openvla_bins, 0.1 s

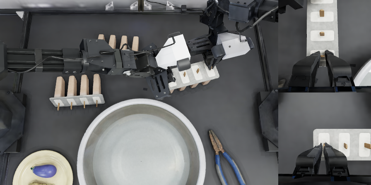R 211 -78 733, 11 69 72, -97 23 -7, 2. L 95 -46 722, 59 10 80, 25 92 -30, 8. Camera 795, -1 -30 -95

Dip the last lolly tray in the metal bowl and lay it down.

128 128 128 128 128 128 0 128 128 128 128 128 128 0
